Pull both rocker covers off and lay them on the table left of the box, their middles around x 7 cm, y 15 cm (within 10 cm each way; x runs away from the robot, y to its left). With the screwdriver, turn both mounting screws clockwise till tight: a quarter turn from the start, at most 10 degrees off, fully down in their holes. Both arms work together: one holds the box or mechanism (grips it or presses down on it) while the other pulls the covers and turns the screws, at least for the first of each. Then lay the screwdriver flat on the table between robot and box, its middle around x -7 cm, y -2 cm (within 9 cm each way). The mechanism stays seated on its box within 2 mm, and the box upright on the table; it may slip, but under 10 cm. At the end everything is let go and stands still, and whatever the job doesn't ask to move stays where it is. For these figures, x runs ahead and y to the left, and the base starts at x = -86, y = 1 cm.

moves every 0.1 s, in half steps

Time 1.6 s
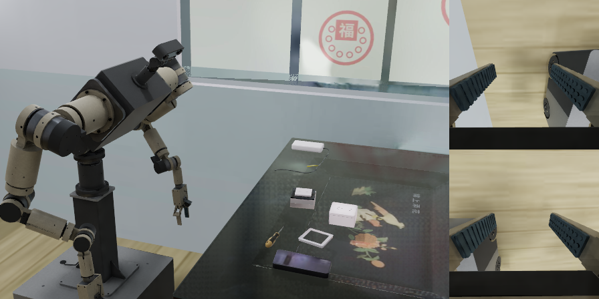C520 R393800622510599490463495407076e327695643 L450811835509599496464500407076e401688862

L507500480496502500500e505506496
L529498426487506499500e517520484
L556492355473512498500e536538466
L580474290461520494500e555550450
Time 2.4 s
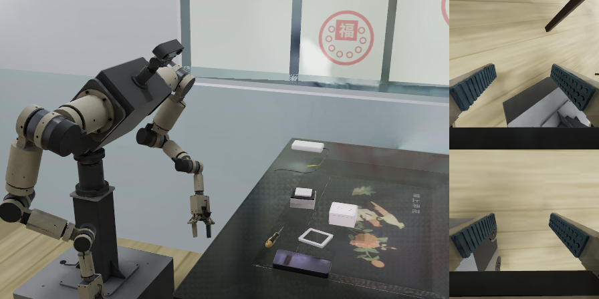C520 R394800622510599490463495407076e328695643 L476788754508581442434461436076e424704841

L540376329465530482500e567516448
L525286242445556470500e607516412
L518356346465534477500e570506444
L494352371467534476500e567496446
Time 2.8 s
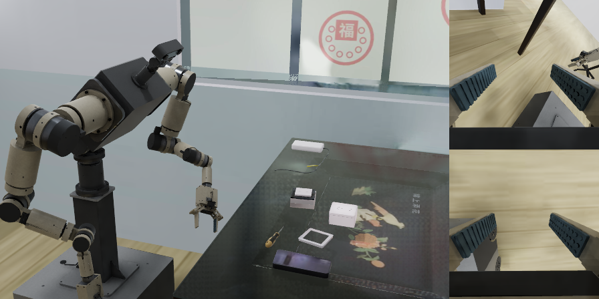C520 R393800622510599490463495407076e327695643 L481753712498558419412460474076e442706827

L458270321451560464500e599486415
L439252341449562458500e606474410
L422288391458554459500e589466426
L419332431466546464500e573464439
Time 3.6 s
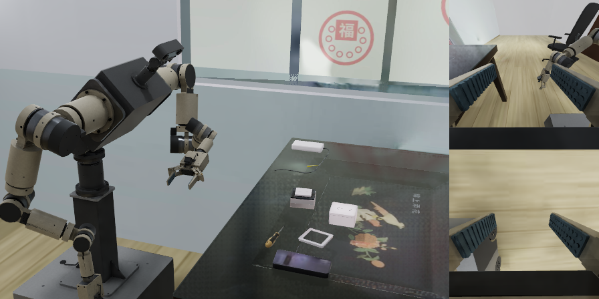C520 R393800622510599490463495407076e327694643 L458693679463527411408500538076e467698806

hold
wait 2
R498498484497502499500e498498494
R493490440490504497500e489494478
R488476384480506493500e478486457
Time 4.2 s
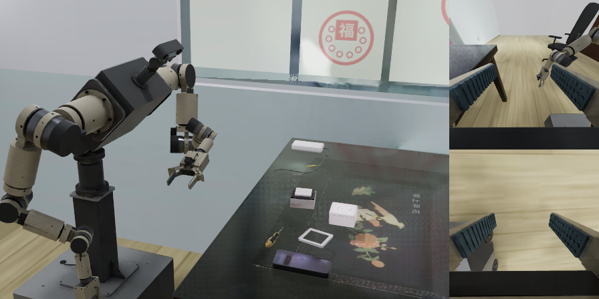C520 R392798612512598484461490409076e325693639 L458693679463527411408500538076e467698806

R485458334470510488500e467476438
R486434299464510486500e463466422
R494400274459506484500e462454410
R507366263455502479500e461440402
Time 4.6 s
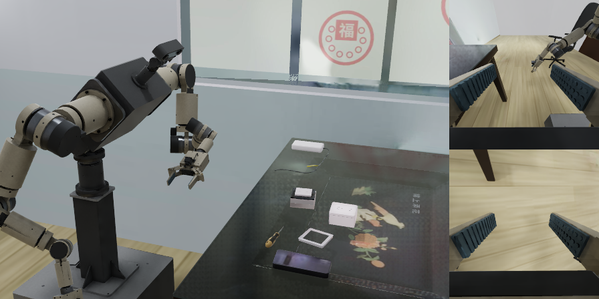C520 R391779566523587456453470417076e318684621 L458693679463527411408500538076e467698806

R525334271455496475500e464424398
R544304291455488475500e470412398
R563284324457482474500e480402402
R581278364463476476500e490396409
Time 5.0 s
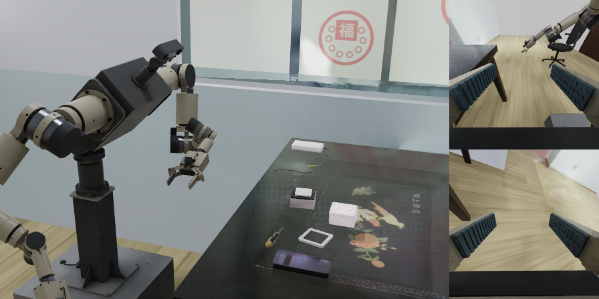C520 R401741527542565436452456424076e312668602 L458693679463527411408500538076e467698806

R596284406466472479500e502394418
R603298446472470483500e509396430
R600322480478468487500e514402443
R590352503481470490500e517414457
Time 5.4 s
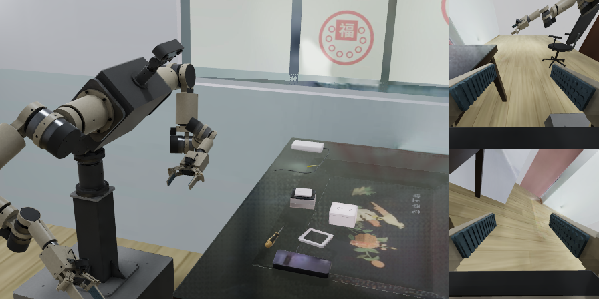C520 R424697514565543437463446424076e313645586 L458693679463527411408500538076e467698806

R575386515485474495500e519430467
R556422521490480497500e515448477
R531458513496490500500e508470488
R510486504e503490497
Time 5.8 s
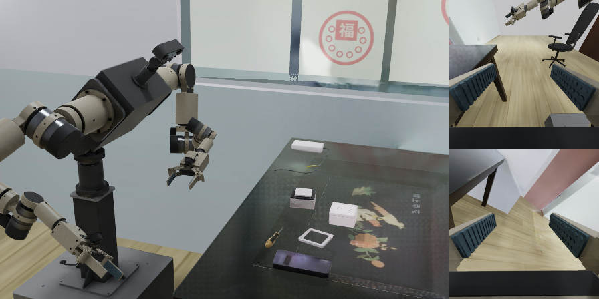C520 R436679518575537445473441424076e317634581 L458693679463527411408500538076e467698806

hold
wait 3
B505498505
B509496510
B514494514
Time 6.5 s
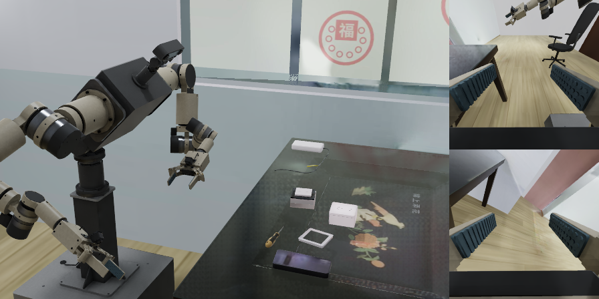C520 R437679518575537445473441424076e317634581 L458693679464527411407500538076e468698806

B517493515
B518492517
B519492517
B518492517
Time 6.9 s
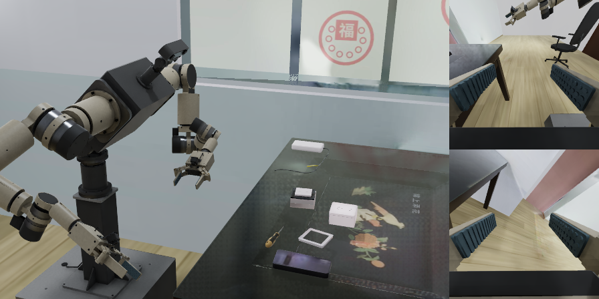C520 R449679517577537448476441423076e327634576 L465693679467527410406500535076e470698806

B518492517
B518492517
B518492517
B518492517
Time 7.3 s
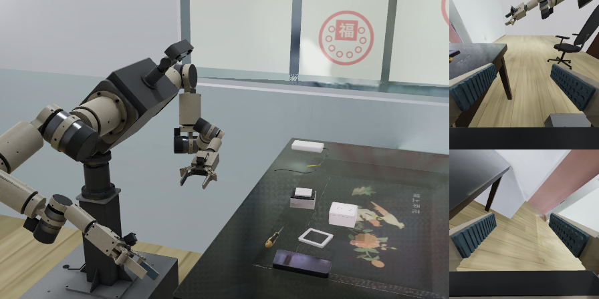C520 R460679517578537450478441422076e336634571 L471693679469527409405500532076e472698806

B518491516
B518491516
B518491517
B518491517
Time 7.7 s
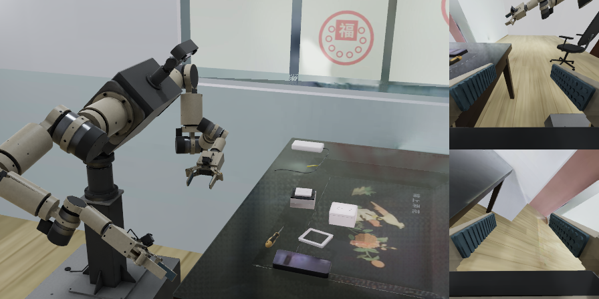C520 R471679516580537452481441422076e346634567 L477693679472527408404500529076e474698806

B519492517
B519492517
B519492517
B518492517
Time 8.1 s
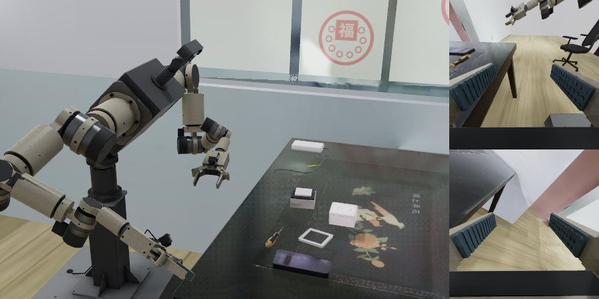C520 R483679516581537455483441421076e356634563 L483693679475527407403500526076e476698806

B518491517
B518491517
B518491516
B518492516
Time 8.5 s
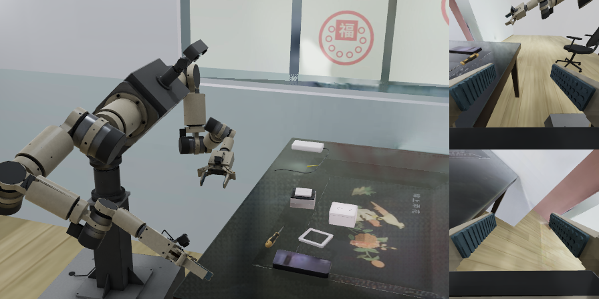C520 R494679517583537458486441421076e365634560 L489693680478527406403500523076e478698806

B518492517
B518492517
B518492517
B518491517
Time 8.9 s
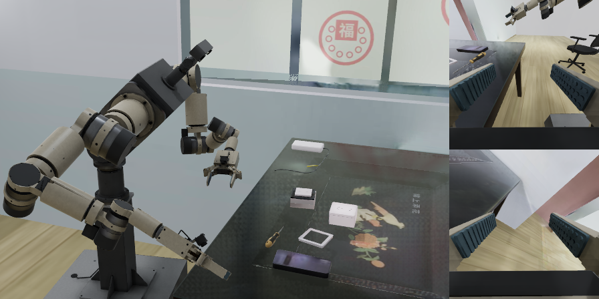C520 R505679518584537460488441420076e375634557 L495693680481527406402500520076e480698806

B518491517
B518491517
B518491517
B518492517
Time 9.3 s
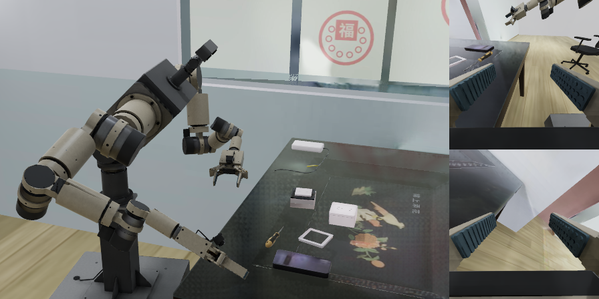C520 R516679519585537463491441420076e385634554 L501693681484527405401500516076e482698806

B518492517
B518492516
B518492517
B518491517
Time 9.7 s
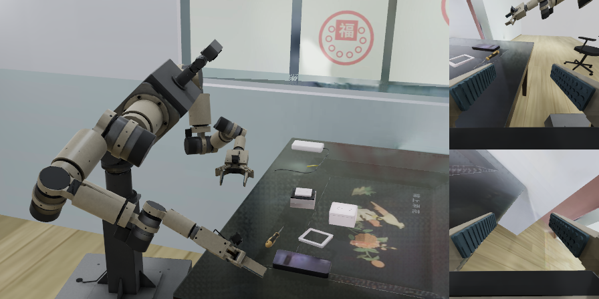C520 R526679520586537465493441420076e394634551 L506693682487527405401500514076e484698807

B518491517
B518491517
B518491517
B517492516
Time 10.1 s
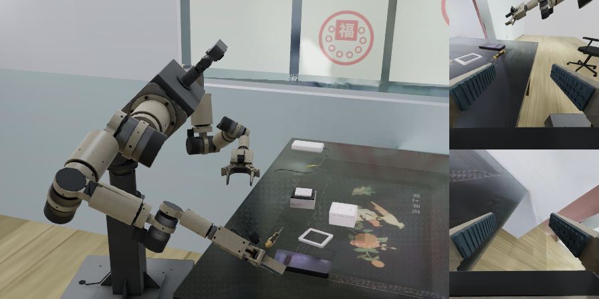C520 R538679522587537468496441419076e405634549 L513693683490527404401500510076e486698807

B517492517
B517492517
B518491517
B518491517
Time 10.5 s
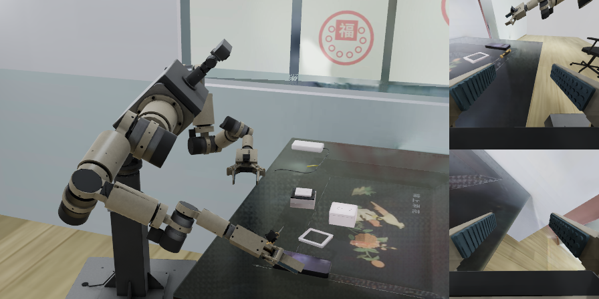C520 R549679525588537471499441419076e416634547 L519693685493527404400500507076e488698808

B518491517
B518491516
B518491516
B518492517
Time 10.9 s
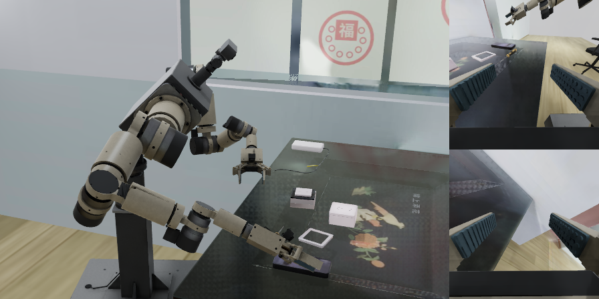C520 R560679527589537474501441419076e426634545 L525693686496527404400500504076e490698808

B518492517
B518492517
B518491517
B518491517
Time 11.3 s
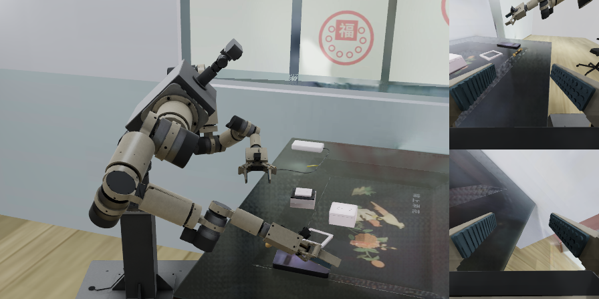C520 R571679530590537477504441419076e436634544 L531693688499527404400500501076e492698809

B517491517
B517491517
B517492517
B518492517
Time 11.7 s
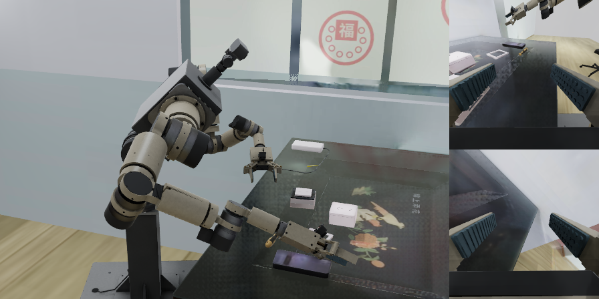C520 R581679533591537480506441420076e446634543 L536693690502527404400500498076e494698809

B518492517
B518492516
B518492516
B518492516
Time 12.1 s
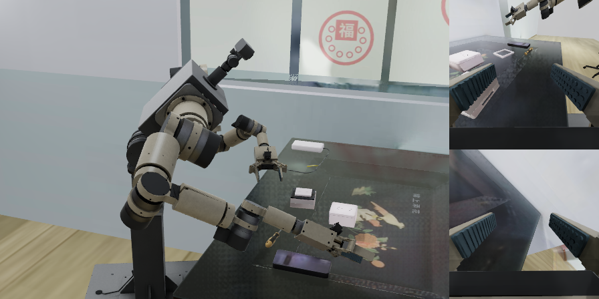C520 R592679537591537482509441420076e457634542 L542693692505527404400500495076e496698810

B518492517
B518492517
B518493517
B518493517
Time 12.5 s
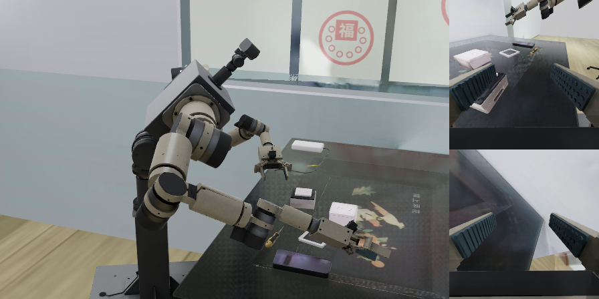C520 R601679540592537485511441420076e466634541 L547693694508527404400500492076e497698810

B518493517
B519493517
B519494517
B519494517
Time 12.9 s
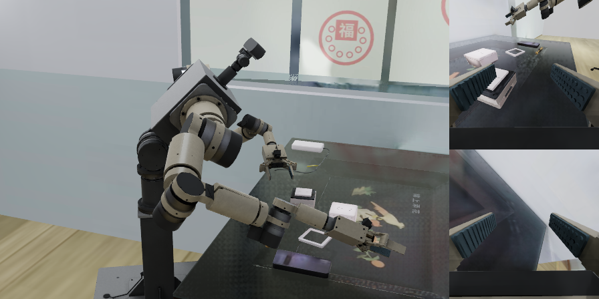C520 R612679545592537488514441421076e477634541 L553693696511527405401500488076e499698811

B519494517
B519493517
B519493517
B519493517
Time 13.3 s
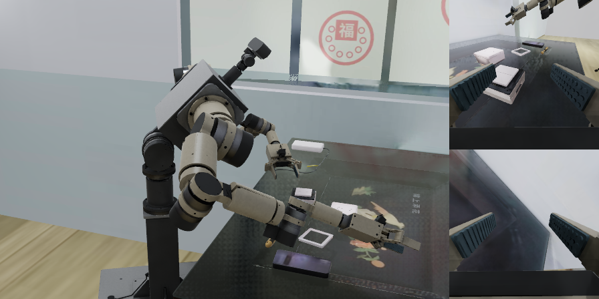C520 R623679549592537491516441421076e488634542 L558693699514527405401500485076e501698812

B519494516
B519494516
B518494517
B514495512
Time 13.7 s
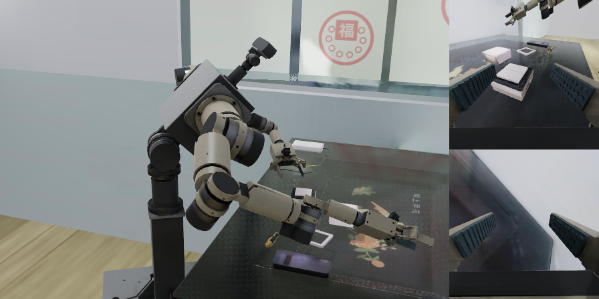C520 R633679554593537494519441422076e497634542 L564693702517527405402500482076e503698813

B509497508
B505499504
hold
hold
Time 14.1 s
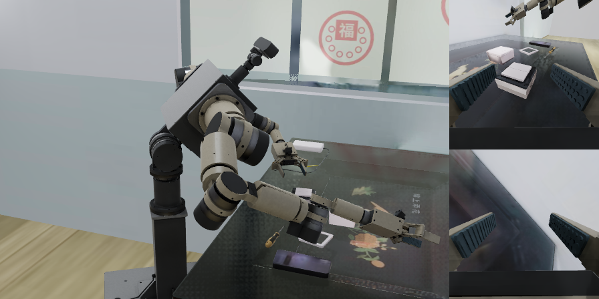C520 R636679557593537495520441422076e502634543 L565693703519527406402500481076e503698814

hold
hold
L500508500500500500460
L500516498500500500460
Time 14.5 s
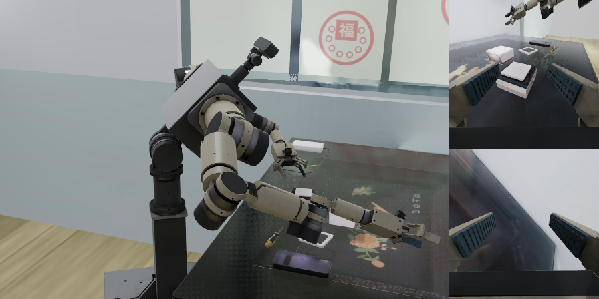C520 R636679557593537495520441422076e502634543 L565694703519527406402500481059e503698814

L498516500500500500460
L498514500500500500460
L500514500500500500466
L500512500502500500479
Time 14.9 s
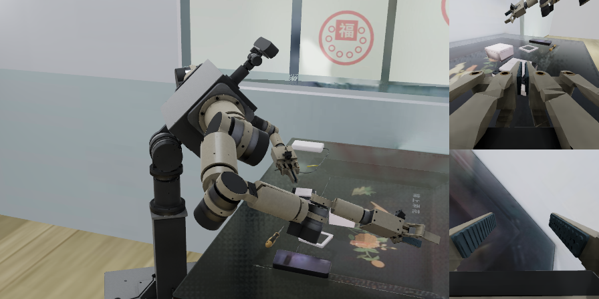C520 R636679557593537495520441422076e502634543 L565697703519527406402500481004e502698814

L498510500
L498508500
L500510500
L500508500
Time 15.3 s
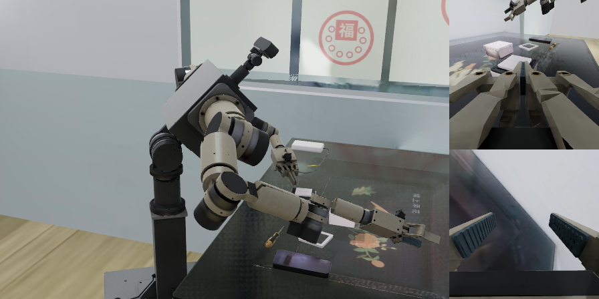C520 R636679557593537495520441422076e502634543 L565699703518528406402500481000e502699814

L500506500
L500506500
L500506500
L500506500
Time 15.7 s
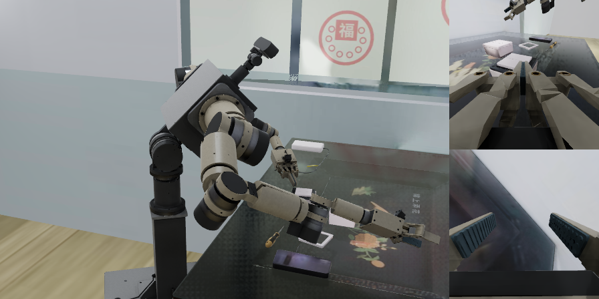C520 R636679557593537495520441422076e502634543 L565700703518528406402500481000e501699814

L500506500
L500506500e491504494
L500506502e491504494
hold
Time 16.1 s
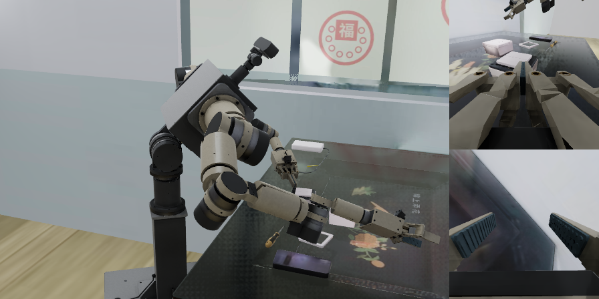C520 R636679557593537495520441422076e502634543 L565701703519528406402500481000e500699813

L500502500
L500504500
hold
L500504500
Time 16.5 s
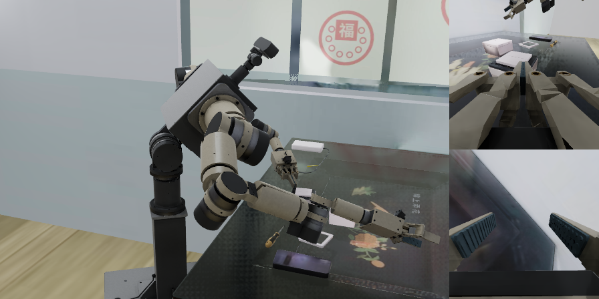C520 R636679557593537495520441422076e502634543 L565701703519528406402500481000e500699813

L500506500
L500506500
L500506502
L500506502
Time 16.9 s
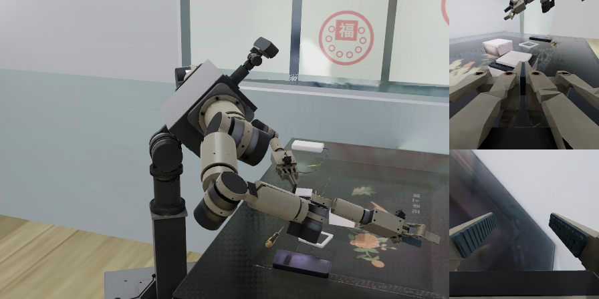C520 R636679557593537495520441422076e502633543 L565702702519527406402500481000e500699814

L500504500
L500504502
L500504502
L500504500
L500504500
L500504502
L500504502
L500504502
L500504502
L500504500
L500504500
L500506502
R502498502e500498500 L500504502
R506486509500496500500e506488499 L500504502
R514470521500492498500e513470497 L500504500
